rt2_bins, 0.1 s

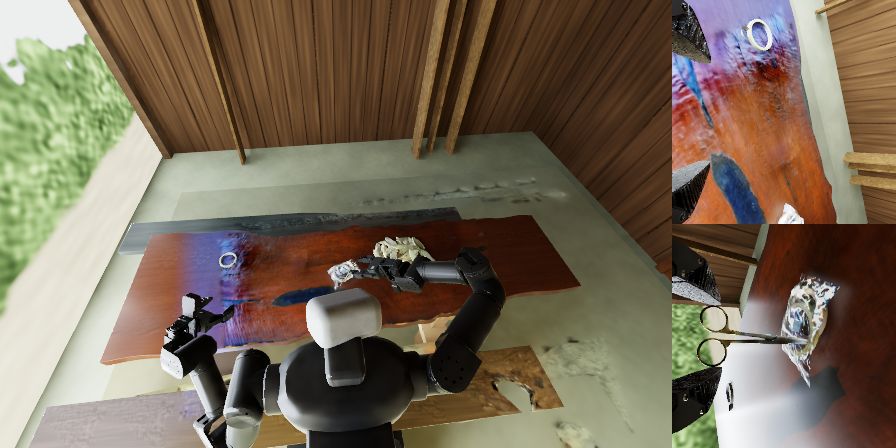R 536 -103 177, 49 63 -60, -79 62 0, 63. L 379 449 252, 76 -29 -58, -38 -92 -3, 92. Camera -124 19 1306, 63 -4 -78, -8 -100 -2

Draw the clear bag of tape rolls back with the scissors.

0 125 128 128 128 128 128 192 128 128 128 128 128 128 0
